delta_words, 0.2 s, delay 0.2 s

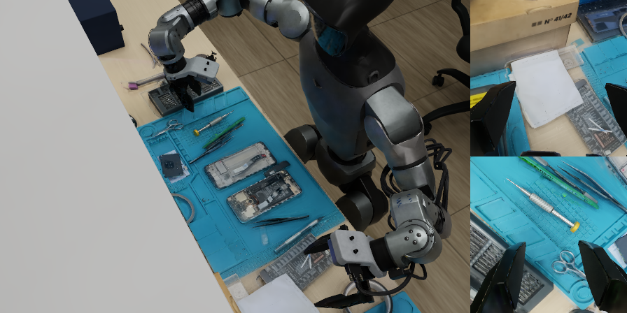R -96 770 727, 31 95 -6, -26 2 -97, 48. L 130 698 270, -80 59 -6, -10 -3 99, 82. Camera 857, 0 81 59, 100 0 0

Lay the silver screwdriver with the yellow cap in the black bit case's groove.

R right 9 down 22 near 12 tipnear 2 ccw 39 tipleft 14 close 6
